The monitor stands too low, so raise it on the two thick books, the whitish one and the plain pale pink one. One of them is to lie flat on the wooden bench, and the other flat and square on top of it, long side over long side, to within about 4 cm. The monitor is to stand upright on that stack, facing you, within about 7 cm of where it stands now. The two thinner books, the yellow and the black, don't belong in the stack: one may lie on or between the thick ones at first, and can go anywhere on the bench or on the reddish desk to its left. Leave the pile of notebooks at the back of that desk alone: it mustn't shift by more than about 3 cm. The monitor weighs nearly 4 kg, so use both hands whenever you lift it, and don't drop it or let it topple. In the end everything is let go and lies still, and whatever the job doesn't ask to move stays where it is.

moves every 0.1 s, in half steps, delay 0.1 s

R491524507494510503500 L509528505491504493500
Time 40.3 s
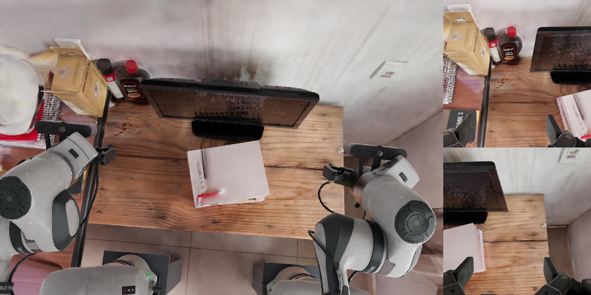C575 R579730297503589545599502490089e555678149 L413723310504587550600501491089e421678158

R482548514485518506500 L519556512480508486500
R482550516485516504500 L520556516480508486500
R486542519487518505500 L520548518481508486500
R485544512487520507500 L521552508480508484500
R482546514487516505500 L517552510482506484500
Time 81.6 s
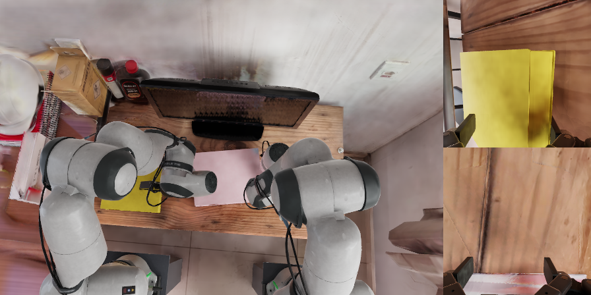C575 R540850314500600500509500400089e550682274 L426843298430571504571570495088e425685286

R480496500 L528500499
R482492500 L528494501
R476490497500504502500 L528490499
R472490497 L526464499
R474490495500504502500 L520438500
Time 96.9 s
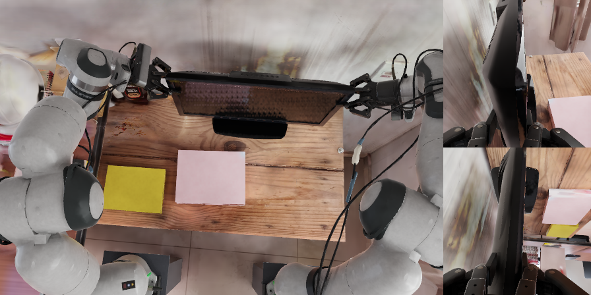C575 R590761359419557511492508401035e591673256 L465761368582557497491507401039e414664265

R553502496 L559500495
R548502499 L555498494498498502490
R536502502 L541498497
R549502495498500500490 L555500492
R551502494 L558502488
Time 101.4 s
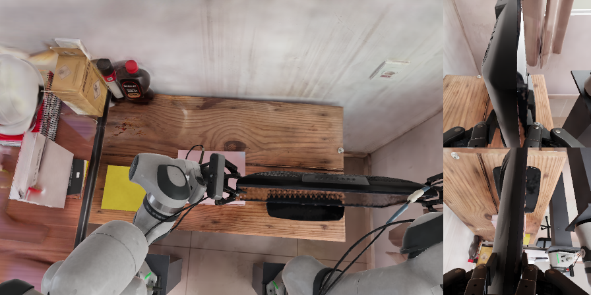C575 R641768283419557509493505400035e605669235 L515769290582558496493503400039e427651211

R495520493 L506512505
R495516493 L506508505
R495516493 L506506505
R495516493 L506506505
R495514493 L505504507
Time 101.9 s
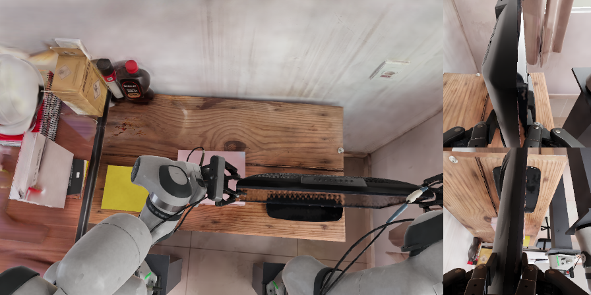C575 R641772283419557509493505400035e606671236 L516773289582557496493503400039e428651216

R494512495 L505502507
R494510495 L503502506
R493512493 L504502504
R493512493 L504504504
R495512491 L504504504
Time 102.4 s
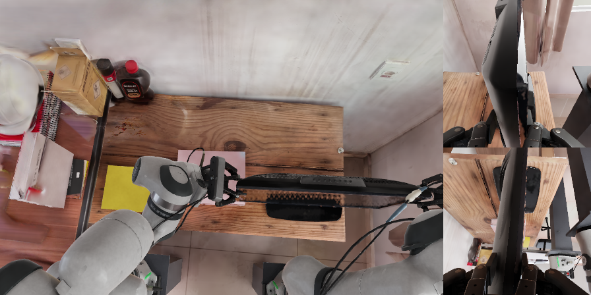C575 R641774283419557509493505400035e607671237 L516775289582557496493503400039e428651218

R495510493 L506502505
R495510493496498502540 L504502504500500500540
R493508493496498502540 L503502506500500502540
R493508493496498502540 L501502506500500502540
R509526489493502493537 L481522508499496508532
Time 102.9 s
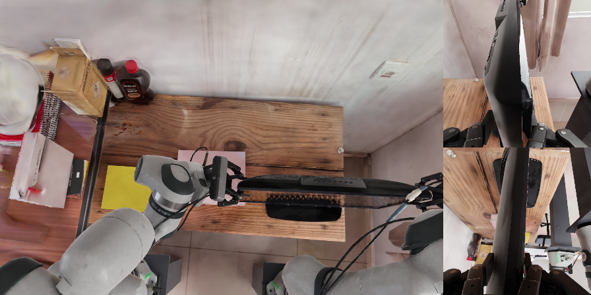C575 R639772284417555508494506400047e607672237 L519773289584555494492503400053e428651219

R508532485493502493528 L480524502499498508522
R508530487494500495519 L490516503500498504512
R503518492496500498510 L494508503
R505510494 L496506500
R502506496 L498502500
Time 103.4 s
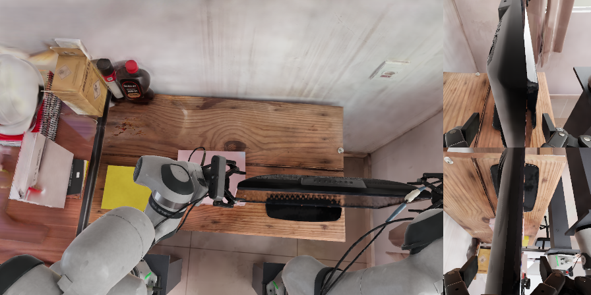C575 R640775283418557508493503400080e607672237 L517775290582557496493502400080e428651220

hold
hold
hold
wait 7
L470500501
L439500503
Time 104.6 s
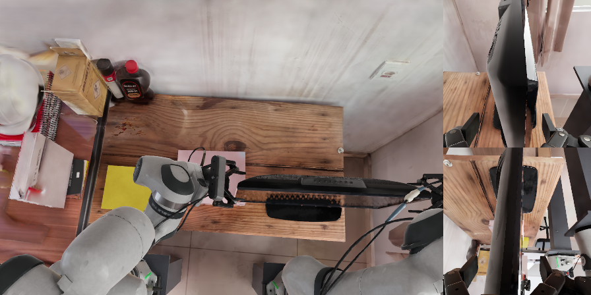C575 R640776282418557507493503400080e607672237 L516776290582557496494502400080e428651219

L432500500
L456514495489492507509
L477532491480480514509
L481540488478476518506
L481538488476476517500
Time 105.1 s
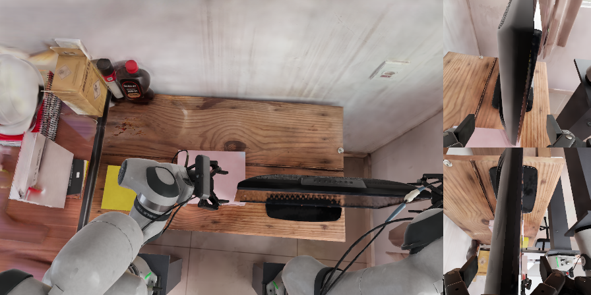C575 R640776282418557507493503400080e607672237 L504780289578562498504492400089e427651215

L479538490476476519500
L481540492478476520500
L481542490480476520500
L481540490480476520500
L483540490480476520500
